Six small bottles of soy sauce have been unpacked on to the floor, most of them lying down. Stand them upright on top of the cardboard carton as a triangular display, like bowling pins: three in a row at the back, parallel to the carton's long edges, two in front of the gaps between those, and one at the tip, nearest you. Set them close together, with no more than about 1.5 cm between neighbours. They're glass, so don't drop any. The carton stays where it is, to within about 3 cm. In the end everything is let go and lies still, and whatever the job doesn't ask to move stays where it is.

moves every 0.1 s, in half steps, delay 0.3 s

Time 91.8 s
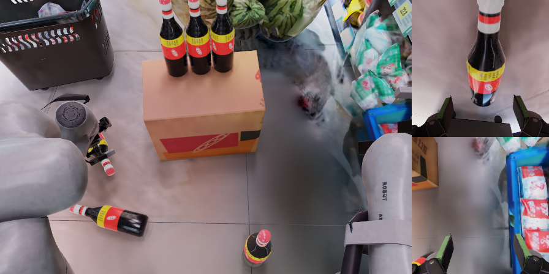C559 R598655335501588547600500496088e544610198 L393724393475589539416500445088e430591291

R498498502 L496498501500506502500
L496498501
hold
hold
hold
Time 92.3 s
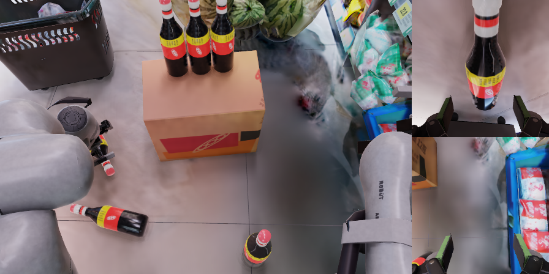C559 R598654335502588547600499497088e543610198 L393725393475589539415500447088e431592293

hold
L504500499
hold
hold
hold
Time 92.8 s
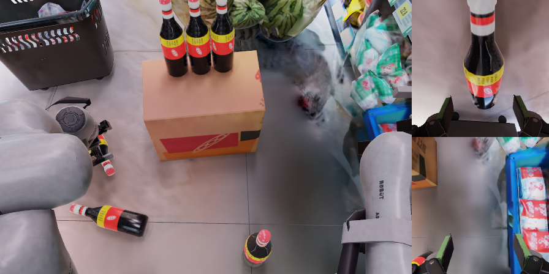C559 R598655335502589546600499497088e543610198 L392725393475588540415499448088e431592293

hold
L494516503
L490532510
L483554519
L479568528
L477570533
L480566534
L483556531
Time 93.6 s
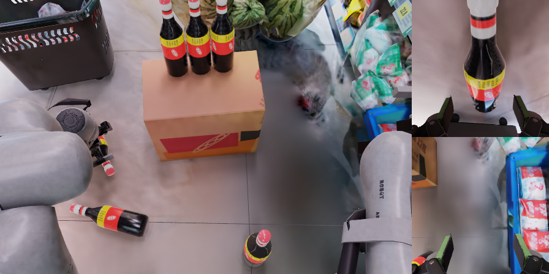C559 R598655335501589546600500497088e543610198 L391730394476589540414500449088e430595298

L487546529
L490538524
L493526518502494500500
L493524516504492497500
L495522515504492497500
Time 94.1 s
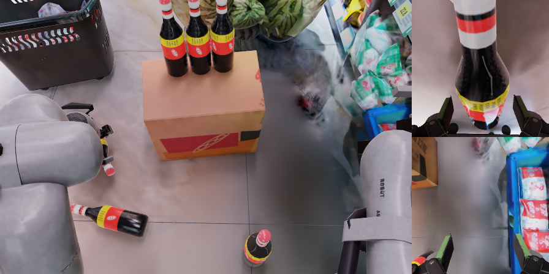C559 R598655336501589546600500497088e543609199 L389738397476589539413499450088e430600305

L493524516504492497500
L493526516502494498500
L495526515502494498500
L496520513502494498500
L496516511502494500500
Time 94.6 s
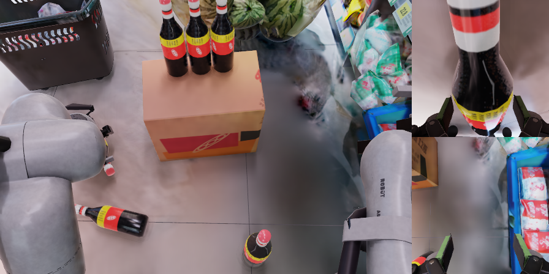C559 R598655336501589546600500498088e543609199 L388740399476589540413499450088e430603308

L497512509502494500500
L497510509502492500500
L499510506502492500500
L499510506502492498500
L501508506
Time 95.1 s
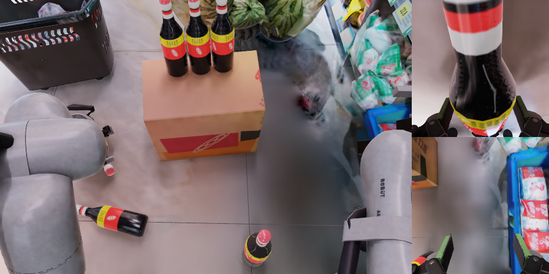C559 R598655336501589546600500498088e543609199 L388742399476589540413499450088e429604310

L501506506
L503504504
hold
hold
hold
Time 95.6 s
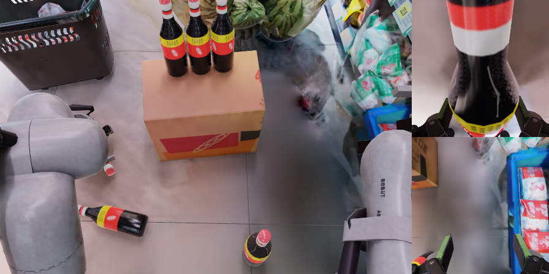C559 R598655336501589546600500498088e543609199 L387743400476588540415500447088e429605311

hold
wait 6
L500498498500500500460
L500498498500500500460
L500498498500500500460
L500498498500502500460
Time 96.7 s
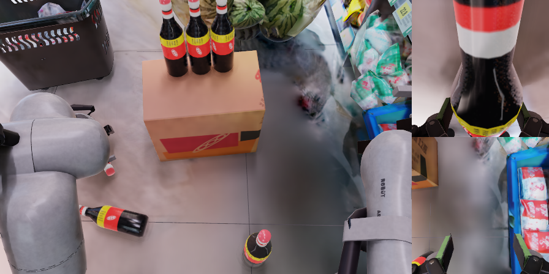C559 R598655336501589546600500498088e543609199 L388743400476589540415500447087e430606311

L502498498500502500460
L502498498500502500460
L502498498500502500460
hold
hold
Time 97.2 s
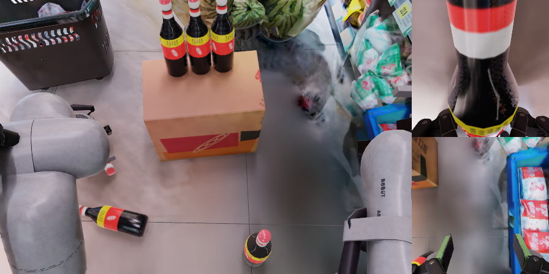C559 R598655336501589546600500498088e543609199 L387743400476588540415500447067e430605310

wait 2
L499478494
L497458492500500500490
L491416485500496500490
L488376480500492502490
L490326477502480502490
L493290473502468502490
L507282468502454500490
L520290464501444496490
L530314466501438492490
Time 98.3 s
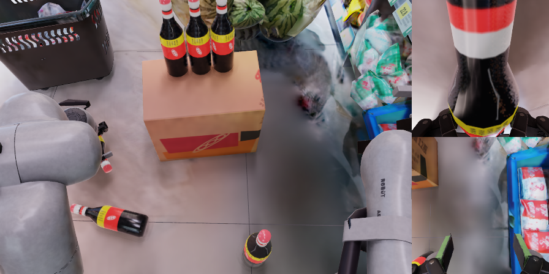C559 R598655336501589546600500498088e543609199 L385730399471588537419498441067e428597300

L532334472501434492490
L527348481500432490490
L528352495500432490490
L533358504500432488490
L538360509499432486490
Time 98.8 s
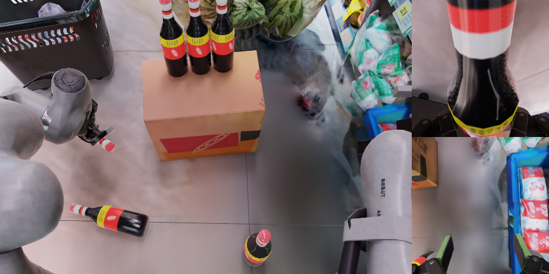C559 R598655336501589546600500498088e543609199 L389701390464591521446498416067e426585277

L545366510501432484490
L548370510501432482490
L554374509502432479490
L558376508504432479490
L563382511504432479490
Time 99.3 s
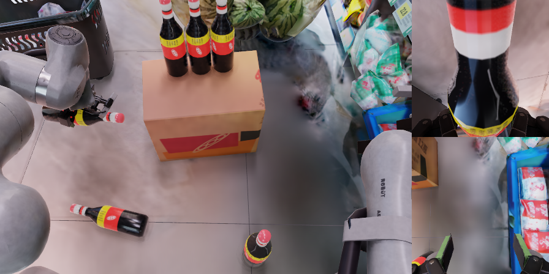C559 R598655336501589546600500498088e543609199 L397682388470595502488498401067e425583272

L567386510506432479490
L571392512508434478490
L575398513508434478490
L579402512511434480490
L581404510513434479490
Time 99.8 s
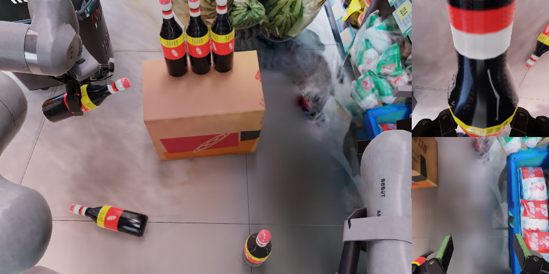C559 R598655336501589546600500498088e543609199 L406669387484599495524499403067e426583272

L585406509515434479490
L589406506517434479490
L592408504518434478490
L594412503520434478490
L596416505525434479490
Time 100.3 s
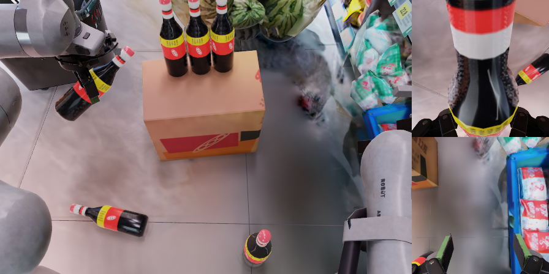C559 R598655336501589547600500498088e543609198 L420658389499600499564500423067e426583269

L597424507527434481490
L598434505529436481490
L598438503531436482490
L598442505532438484490
L596442505534438488490
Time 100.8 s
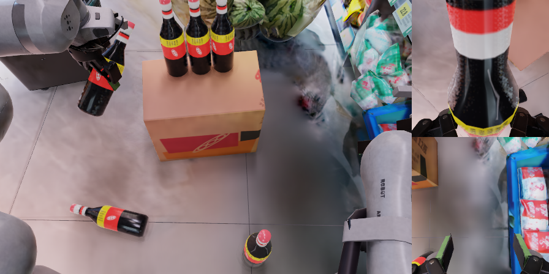C559 R598655335501589547600500498088e543609198 L434650391505599511587501451067e424582263

L599442509537442491490
L604444512541444493490
L619446519550456493490
L633448527556466494490
L642454533562480495490
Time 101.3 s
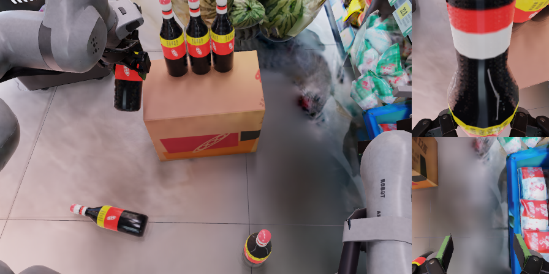C559 R598655336501589547600500498088e543609198 L453646393504595531599501486067e424581256

L647460539566490496490
L629466542564496495490
L614472545558498496490
L590476551550498495490
L577478557546500494490
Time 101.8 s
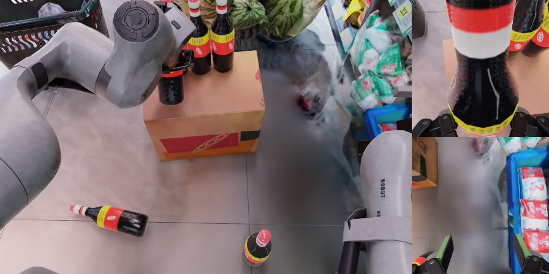C559 R598655336501589547600500498088e543609198 L480645397499578563600502499067e427581253

L570478563541500493490
L569478565537500493490
L563476570533500492490
L563472578531500492490
L551466578525500491490
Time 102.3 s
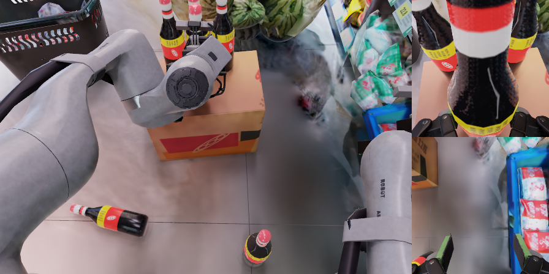C559 R598655336501589547600500498088e543609198 L495651402500559581600503498067e434582259

L538462574519498493490
L523454563515498493490
L513444552513496494490
L510438543513496494490
L509436537513496494490
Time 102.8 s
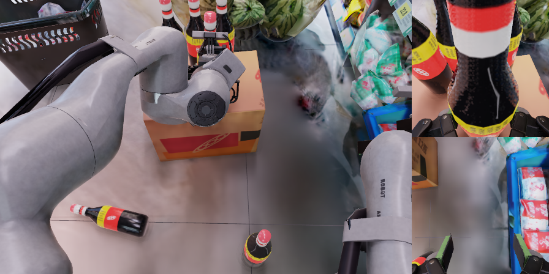C559 R598655336501589547600500498088e543609198 L501656408502553584600502496067e437583267

L508436533513496496490
L508438531513496496490
L507446529511496496490
L504460522508498497490
L502482514
